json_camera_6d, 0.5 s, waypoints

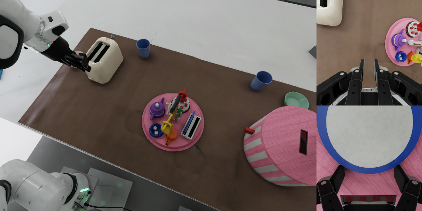R 641 171 667, 1 43 90, -42 82 -38, 80. L -272 -139 639, 30 27 91, 92 15 -35, 21. Camera 859, -1 -43 -90
{"right": {"position": [0.641, 0.171, 0.667], "rotation": [0.909, 0.371, -0.188, -0.416, 0.825, -0.384], "gripper": 0.080}, "left": {"position": [-0.272, -0.139, 0.639], "rotation": [0.235, -0.950, 0.206, 0.924, 0.153, -0.350], "gripper": 0.021}}

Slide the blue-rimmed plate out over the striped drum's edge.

{"right": {"position": [0.644, 0.169, 0.670], "rotation": [0.912, 0.369, -0.182, -0.411, 0.822, -0.394], "gripper": 0.080}, "left": {"position": [-0.272, -0.139, 0.640], "rotation": [0.234, -0.950, 0.205, 0.925, 0.153, -0.349], "gripper": 0.021}}
